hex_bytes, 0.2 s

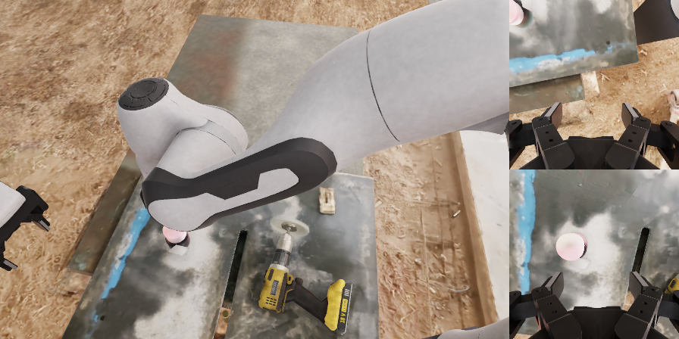R -146 613 342, 0 100 1, 100 0 -4, 76. L -410 556 249, 0 100 0, -38 0 -93, 70. Camera 782, 0 80 60, 100 0 0

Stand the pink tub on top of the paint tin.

8008008008008008001B58008008008008008002C9
